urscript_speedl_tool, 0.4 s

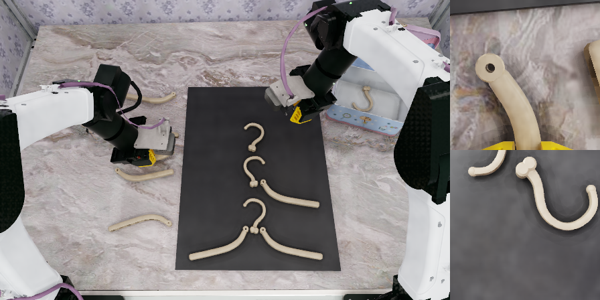R 130 608 388, -38 92 -15, -49 -6 87, 20. L -185 686 326, 37 93 -2, -8 1 -100, 11. Camera 704, -2 90 44, 100 2 0

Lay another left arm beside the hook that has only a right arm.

speedl(in_tool([-0.107, -0.011, -0.042, -0.20, -0.35, 0.51]), a=5) # right
rq_move(199) # right
speedl(in_tool([0.116, 0.026, -0.042, 0.21, 0.02, -0.20]), a=5) # left
rq_move(255) # left
